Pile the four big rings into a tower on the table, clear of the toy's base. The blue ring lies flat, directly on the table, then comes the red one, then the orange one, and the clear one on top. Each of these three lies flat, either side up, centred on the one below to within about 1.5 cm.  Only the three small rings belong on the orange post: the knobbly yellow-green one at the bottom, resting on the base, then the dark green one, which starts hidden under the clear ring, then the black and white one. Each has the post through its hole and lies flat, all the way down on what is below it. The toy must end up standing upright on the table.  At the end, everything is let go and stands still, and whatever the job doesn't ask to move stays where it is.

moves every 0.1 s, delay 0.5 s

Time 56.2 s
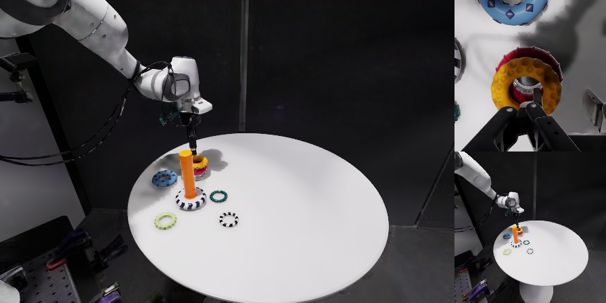C529 R465616457500600499483501599048e405492372

R504525500
R505534501
R505536502
R505535503
R505529504
R504523506
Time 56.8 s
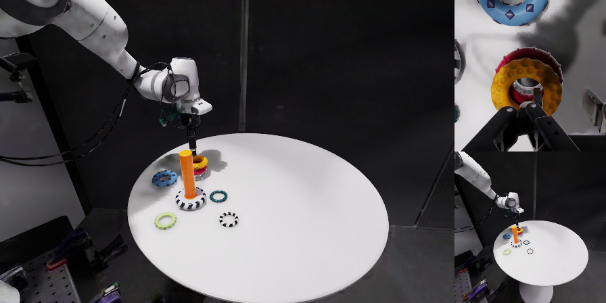C529 R465617457500600499483501599048e405493372

R504515507
R505510508
R505507508
R505506508
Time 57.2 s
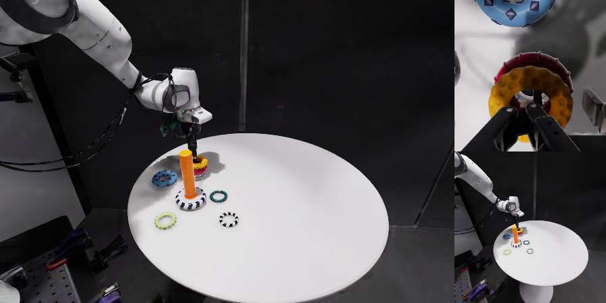C529 R465627455501600499483502599048e406496374

R505506508
R505506508
R504506508501500501465
R503506507501500502465
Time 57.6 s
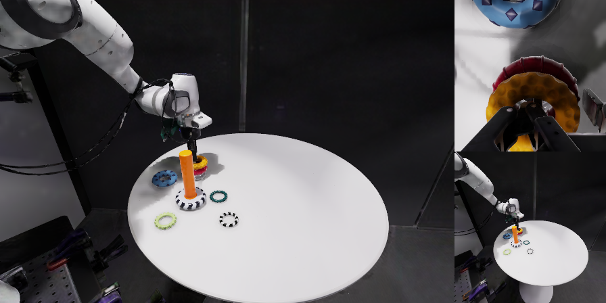C529 R465628455501600499483502599048e407498375

R501505505501500502467
R500502502500500501484
R498502500500500501485
R498502499500500501485
R497493498
R497483498
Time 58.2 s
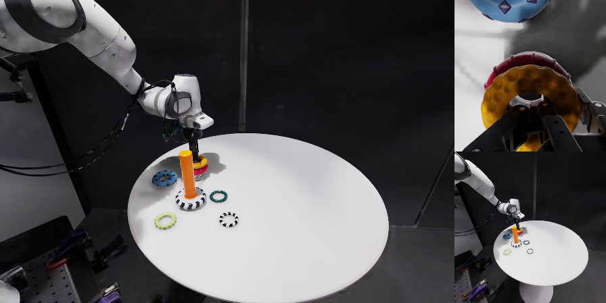C529 R466629457501600500484500599029e408499375

R486473494
R476463489
R453459480
R433459469
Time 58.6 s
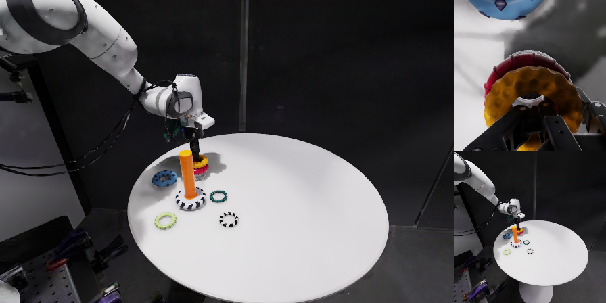C529 R466629457500600500484500599029e408500375

R424469461
R424480457
R442493460499502498490
R460502464499502497490
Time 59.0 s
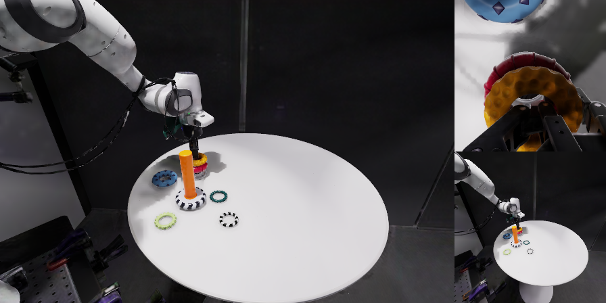C529 R463626459499600501483499598029e406496374

R480507473500502497490
R492509480500502497490
R498509485500502497490
R499510490500502498490
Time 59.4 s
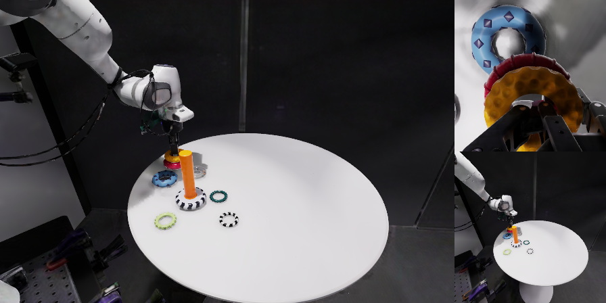C529 R442622453497600500482499598029e398487370

R499506492501502498490
R499502494501502498490
R499498494501502498490
R499498494501503498490
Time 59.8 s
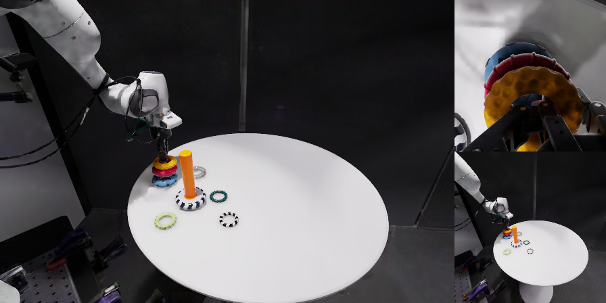C529 R437627448498600499482501598029e395485369

R499498494501503499490
R499498493
R498498493500502499514
R498498492500501499513
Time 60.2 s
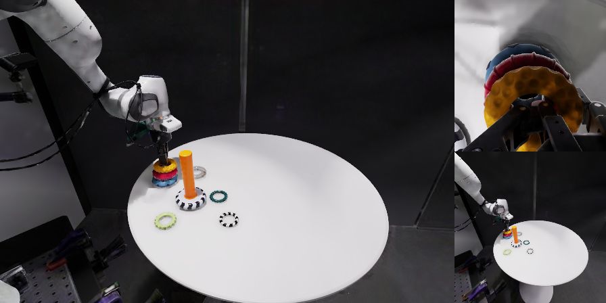C529 R437628448498600499481501598029e396486370

R497498492500500499513
R498497494
R499494497
R499495499
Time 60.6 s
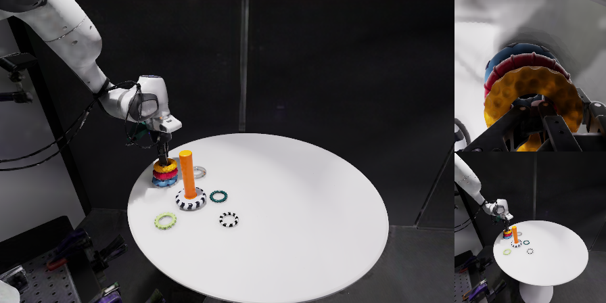C529 R437628448499600500483500599029e395486370

R500495501
R501496502
R501497502
hold
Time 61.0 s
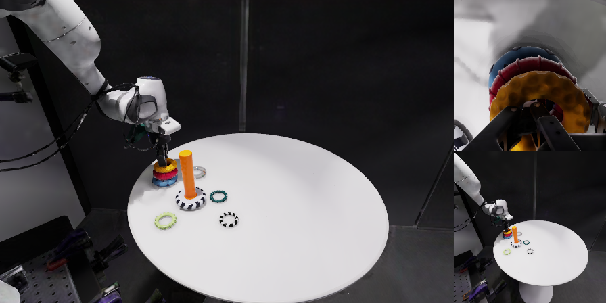C529 R437629446500600500484500599042e395485369

hold
hold
hold
R500491500
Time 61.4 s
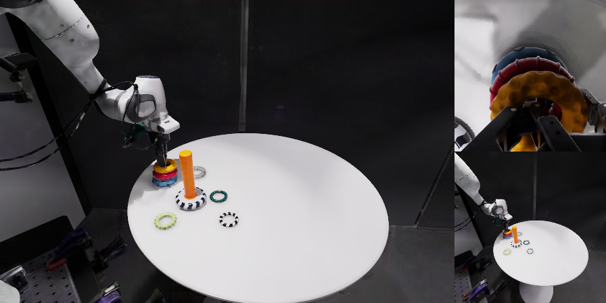C529 R437628446500600500483500599042e395484369

R500480500
R501465500
R501452499
R509451501
R517455502
R536472507
R553486513
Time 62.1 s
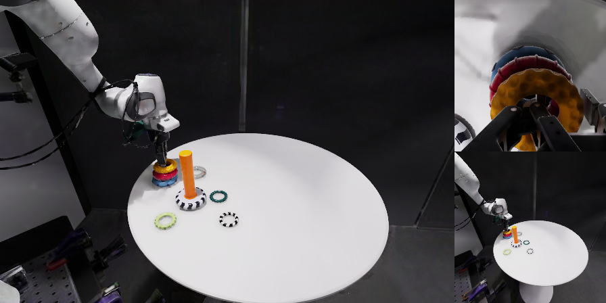C529 R437624447500600500483500599042e395482367

R565511521
R573532526
R563553527499498501506
R549567528499498501506
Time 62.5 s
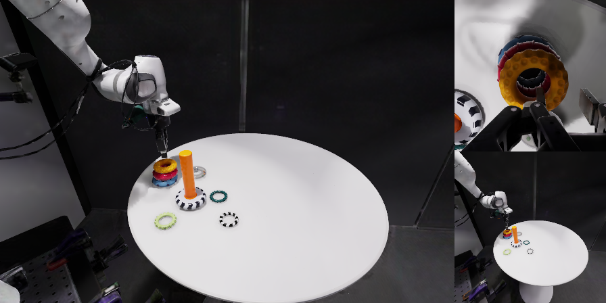C529 R440610447500600501484499599042e396478362

R528564527500498502506
R514554525501497503500
R506535523503497503500
R503519520503497502500
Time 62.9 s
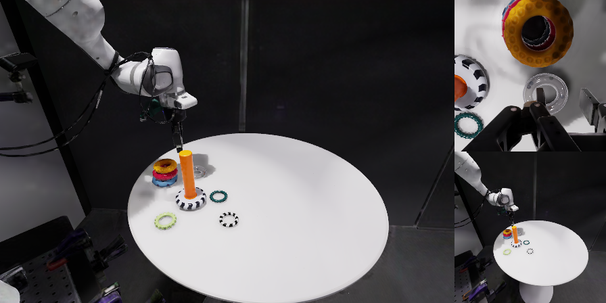C529 R459610449502600500486500599043e401482365

R503508517504498502500
R503504514504498502500
R502505512503498503500
R502506511503498503500
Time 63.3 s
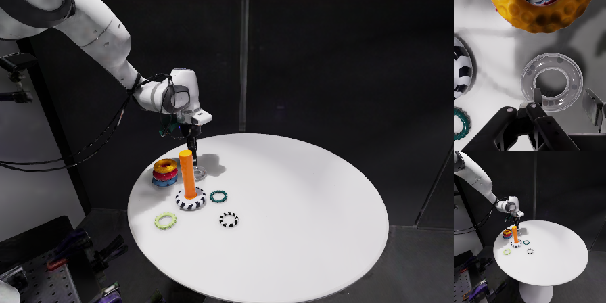C529 R466627451502600496485504599048e407494372

R502507509502499502500
R502507507
R501506504
R500504503
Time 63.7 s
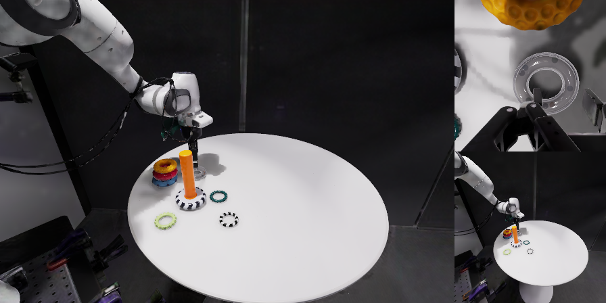C529 R466627453502600498485503599048e408496374

hold
hold
R499497499
R499497498
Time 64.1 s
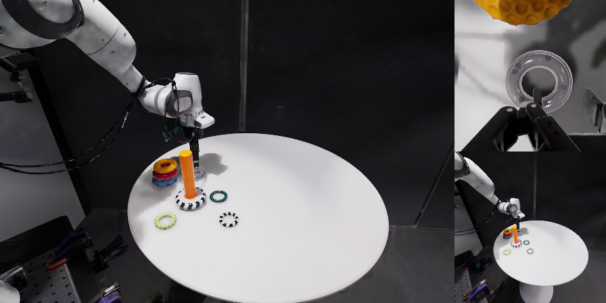C529 R467628455500600500484500599048e408498374

R499498497
R499498497
R499498497
R499498497
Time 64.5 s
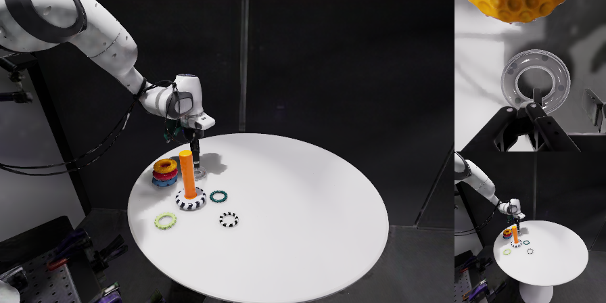C529 R467629456500600500484500599048e409499375

R499498497
R499498498
R498503501
R497508505
R497513505
R497519505
R499522505
R501524505
R503519507
R504514508
R504510509
R504507509
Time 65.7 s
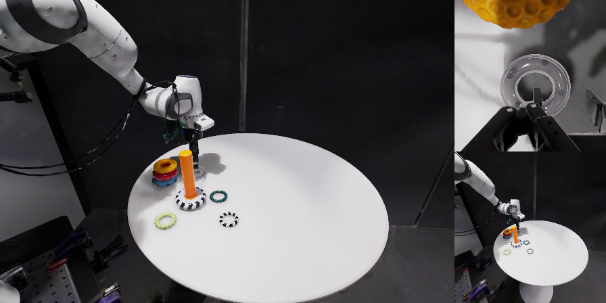C529 R465631455499600499484501599048e409500375

R503507508
R503507508
R503507507502500499460
R502507505501500499460
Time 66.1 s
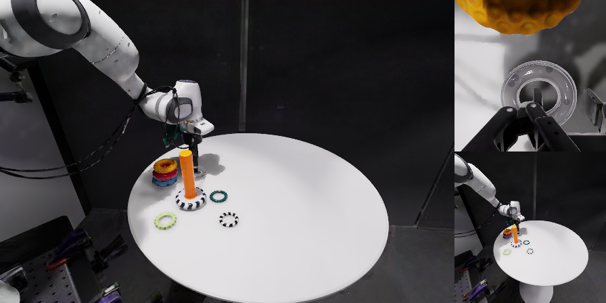C529 R465635455499600498483502599048e409502376

R502504503501500500462
R501501501500500500479
R500500500500500500485
R500500499500500500485
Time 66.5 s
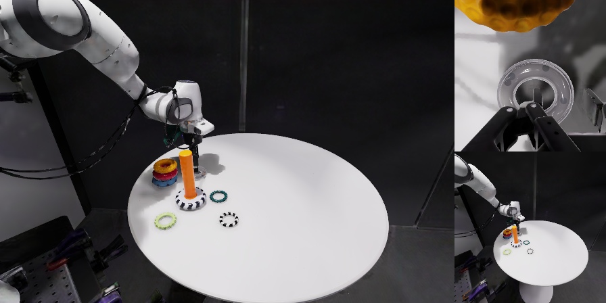C529 R465635456500600499483501599047e409502376

R499489499500500500485
R499477499
R498453498
R495431496
